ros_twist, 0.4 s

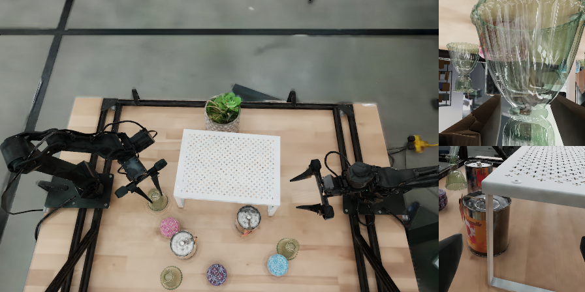R -29 -217 134, -14 97 -22, 99 15 4, 80. L -34 231 85, -71 -60 -38, 65 -76 -2, 34. Camera -305 20 1041, 43 1 -90, 2 -100 0

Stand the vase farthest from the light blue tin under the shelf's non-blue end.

right_twist: {linear: {x: 0.000, y: 0.000, z: 0.000}, angular: {x: 0.00, y: 0.00, z: 0.00}}
right_gripper: {position: 0.080}
left_twist: {linear: {x: 0.107, y: -0.121, z: 0.011}, angular: {x: -0.07, y: 0.11, z: 0.59}}
left_gripper: {position: 0.001}
